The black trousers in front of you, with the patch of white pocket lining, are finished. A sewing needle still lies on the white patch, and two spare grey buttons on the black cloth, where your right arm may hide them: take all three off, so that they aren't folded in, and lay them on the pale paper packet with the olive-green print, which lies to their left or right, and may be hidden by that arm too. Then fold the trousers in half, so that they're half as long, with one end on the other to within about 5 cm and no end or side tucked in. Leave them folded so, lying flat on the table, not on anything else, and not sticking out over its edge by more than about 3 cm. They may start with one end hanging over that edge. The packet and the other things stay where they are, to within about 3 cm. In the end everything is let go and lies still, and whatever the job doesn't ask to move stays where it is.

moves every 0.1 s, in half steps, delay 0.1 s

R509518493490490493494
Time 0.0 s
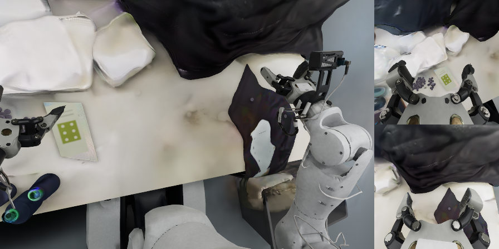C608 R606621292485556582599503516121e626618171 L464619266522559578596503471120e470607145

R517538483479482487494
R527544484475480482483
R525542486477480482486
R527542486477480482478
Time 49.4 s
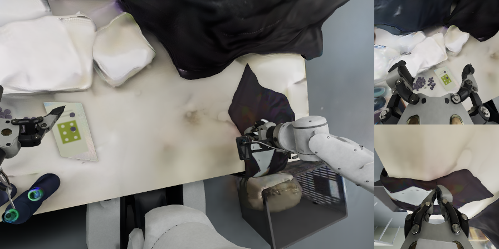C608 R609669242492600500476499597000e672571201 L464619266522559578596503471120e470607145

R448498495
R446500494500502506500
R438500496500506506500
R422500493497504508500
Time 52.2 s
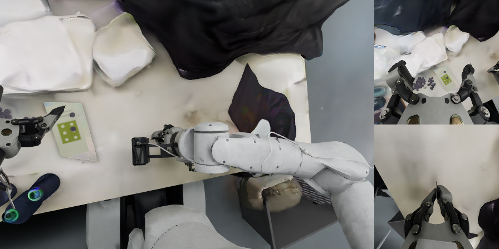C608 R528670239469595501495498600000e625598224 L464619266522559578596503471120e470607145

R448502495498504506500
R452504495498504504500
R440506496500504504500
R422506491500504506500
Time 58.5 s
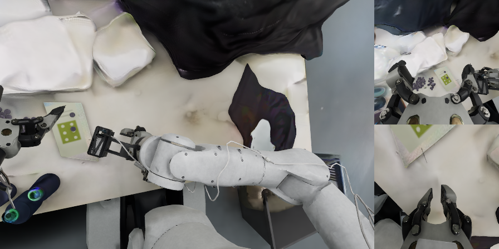C608 R512669239467594513533499594019e609605219 L464619266522559578596503471120e470607145

R547498493498512500500
R561496494500516502500
R576500495500518500500
R549500493500510500500e546492497
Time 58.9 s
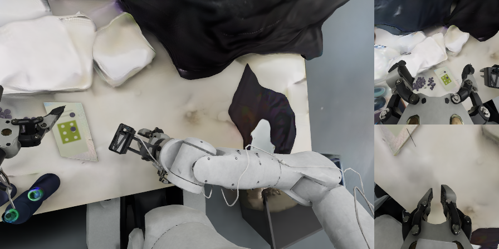C608 R524669239469594516543499590019e620606216 L464619266522559578596503471120e469607145

R546498495500510500500e546490497 L504508494496506506500
R560496496500514502500 L511518491493512510500
R576500495500518500500 L513522487491514511500
R549500493500512500500 L509518491493510508500
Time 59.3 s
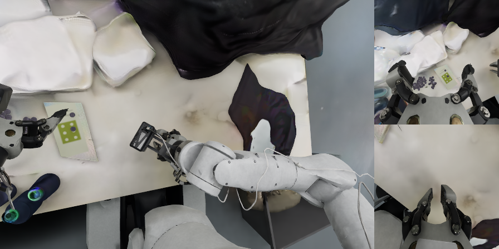C608 R536668239470594519552499585019e631604214 L465621265524562575594506465120e467606145

R547500493500512500494 L509518489491512509486
R559498494500516502494 L511524485489514513486
R575500495500518500500 L515528485489516515491
R548498495500512500500 L511520489493512510500
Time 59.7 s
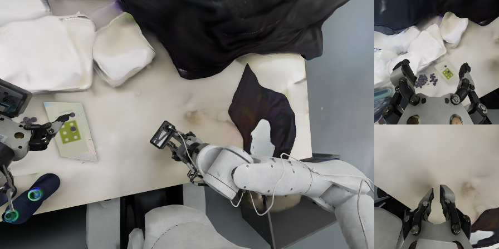C608 R548668238473594522561499579014e641603209 L467625263524569568589512456107e464605145

R548498495500512502500 L511518489493512510487
R559498494500516502500 L511524487489514511487
R577502493500518500500 L515528485489518513492
R547500493500510500500 L511516491493512510500e466484500
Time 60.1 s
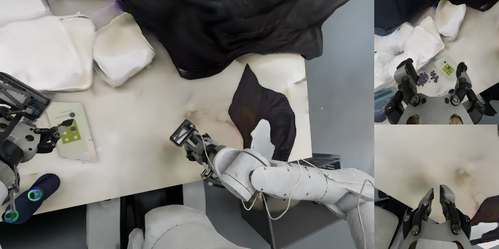C608 R559668238474593526569499573014e650599204 L470629260526575562583515447095e459603146

R551500493500512500500 L511516491493512510488e460480501
R559498494500516502500 L513524485491516513488
R577502493500520500500 L515528483489518515492
R549502493500512500500 L509520489491510509500
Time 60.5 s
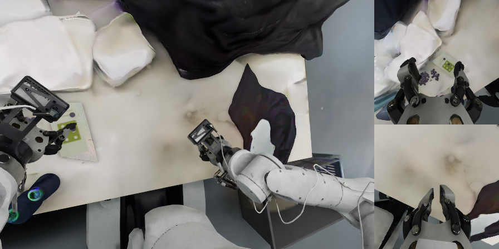C608 R571668237477593529576499565014e659595198 L472633258525580555576519438084e453600147

R549502491498512500495 L509516493493510510487e463480510
R561498494500516502495 L511522489491514513487e453476513
R578500495500518500500 L515528483489518515492
R551502493500512498500 L509520489491512509500
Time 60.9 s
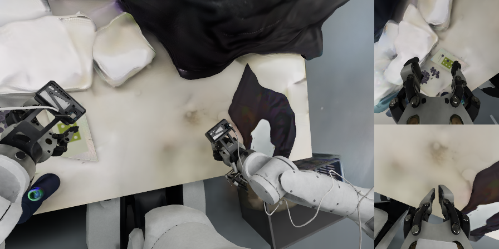C608 R583668237479593531582500557008e666589191 L474637255522585548569521430072e447597149

R549502493500512498500 L509516493493512510487
R559500492500516502500 L511522489491516511487e462478524
R579502493500520500500 L515526485489518513492e454474529
R551502493500512500500e520472469 L509516491493512510500
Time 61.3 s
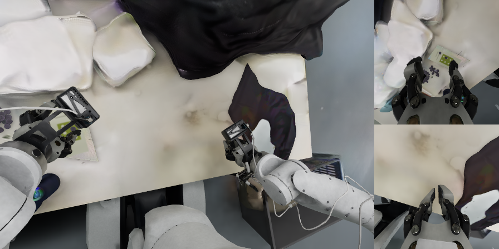C608 R596668236483593534589499546008e672580185 L476642253520590540559521422060e441594153

R549502491498510500500e518472471 L511516493493512510488
R559500490498514500500 L511522491491514513488
R579502491500518498500 L513526487489516515492e467480538
R551502493500512500500 L509516493493512510500e466474532
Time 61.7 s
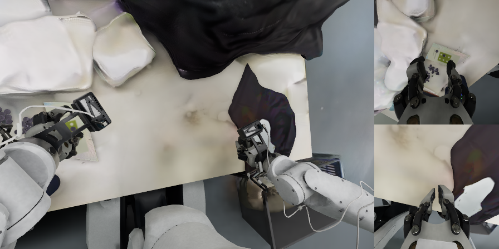C608 R606668235486593535592500538008e676573180 L478646251516593533551521417049e438592158

R551504491500512500500 L507516492493512510487
R561502492500516500500 L511522489491514511487
R579504491498518498500 L515526487489518513492
R551502493500512498500 L511516493493512510500e478480537
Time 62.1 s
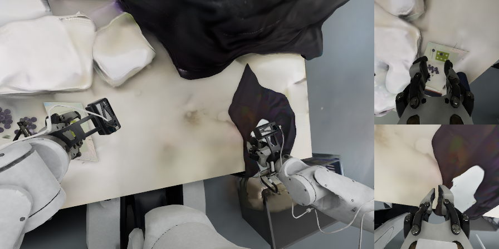C608 R618668234489593536596500528008e679564178 L480650248512596526541519411036e434590164

R553504493500512498500 L508516495493512510487e473476540
R561504490500516502500 L507520490491516513487
R579504491500518498500 L513526487489518515492
R553504491498510498500 L511516493493512510500
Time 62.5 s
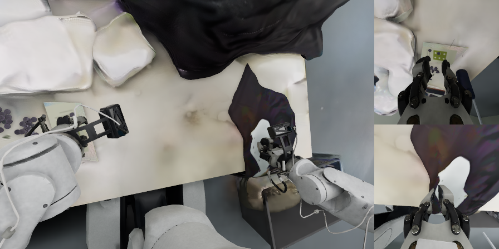C608 R630668234493592538599500517008e680556177 L482654246505598519530517406024e431588171

R551506489498504500500 L510516495495512508490e489488537
R561506488500504500500 L509522493493514512490e489486547
R581508485 L511526489489518515493
R551508487 L509516493493512510500
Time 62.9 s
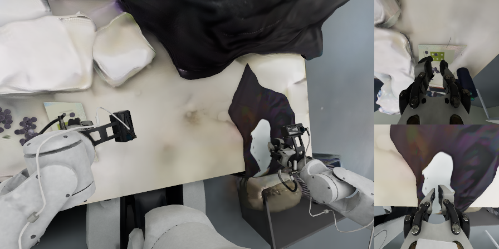C608 R641669233494592538599500514008e681548176 L483658244499599513520513403015e431588178

R553510486 L512516495493512508500e500496536
R559512482 L511522493491514511500e501496546
R580516477 L509526491491516515500
R551512483 L508516495493512510500
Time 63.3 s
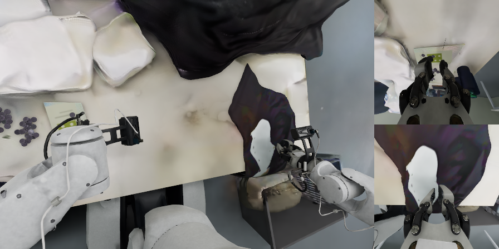C608 R653670231494592539599500515008e681544176 L485662242492599508510509401015e433588186

R521506489 L513524491491516511500e502484560
R500502494 L513534487487522519500e503466598
R498502494 L505522492491516515500
R498504494 L502520502497508508500
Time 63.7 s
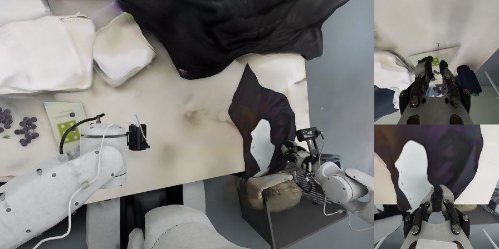C608 R656671230495592538599499514008e681542176 L488667239484599502498502400015e434587196

R498504494 L506526498
R498502494 L509530491498504502500e506494524
R498502496 L507524490e504488528
L500516498
